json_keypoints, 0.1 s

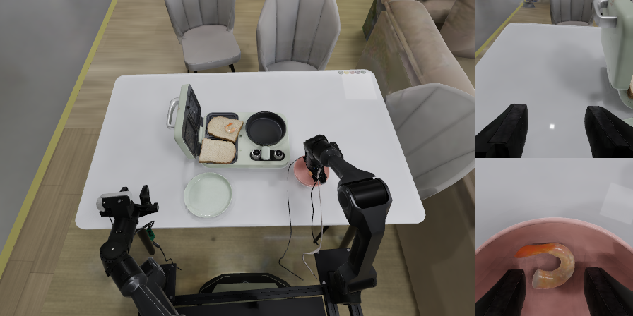R 383 -253 38, 9 -19 -98, -96 -28 -3, 43. L 226 334 218, 92 9 -37, 10 -100 -1, 43. Camera -84 15 957, 50 2 -87, 1 -100 -2
{"right": {"points": [372.5, -229.6, 155.4, 413.5, -244.0, 39.2, 353.4, -261.8, 37.2]}, "left": {"points": [115.7, 322.4, 263.2, 229.5, 302.2, 217.9, 223.4, 365.2, 218.9]}}

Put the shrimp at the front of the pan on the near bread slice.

{"right": {"points": [374.5, -231.6, 145.5, 414.8, -246.3, 29.4, 356.0, -263.4, 27.3]}, "left": {"points": [115.5, 322.3, 263.1, 229.3, 302.5, 218.0, 223.3, 364.6, 218.8]}}
